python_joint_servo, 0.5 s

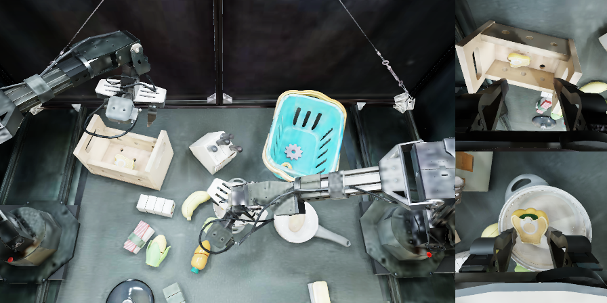R joints -6 18 16 -14 42 -54, 84 -24 38, 19 21 -96, -50 -82 -28, 40. L joints 47 15 -5 -3 98 140, 265 214 170, -25 17 -95, -9 -98 -15, 62. Camera -160 -5 850, 44 -2 -90, -1 -100 1
right.servo_j([-0.109, 0.319, 0.274, -0.247, 0.731, -0.936])
right.gripper.move(0.040)
left.servo_j([0.821, 0.254, -0.089, -0.044, 1.705, 2.449])
left.gripper.move(0.062)

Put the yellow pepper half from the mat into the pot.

right.servo_j([-0.113, 0.351, 0.271, -0.247, 0.715, -0.929])
right.gripper.move(0.000)
